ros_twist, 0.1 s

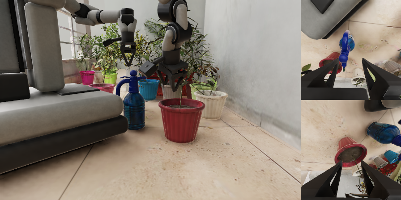R 281 -367 234, 29 27 -92, 10 95 31, 50. L 310 -88 301, 0 -1 -100, 58 81 -1, 64. Camera -193 -782 330, 66 72 -23, 74 -68 0

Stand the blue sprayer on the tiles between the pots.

right_twist: {linear: {x: 0.000, y: 0.000, z: 0.000}, angular: {x: 0.00, y: 0.00, z: 0.00}}
right_gripper: {position: 0.050}
left_twist: {linear: {x: -0.008, y: -0.029, z: 0.011}, angular: {x: -0.05, y: 0.00, z: -0.06}}
left_gripper: {position: 0.065}
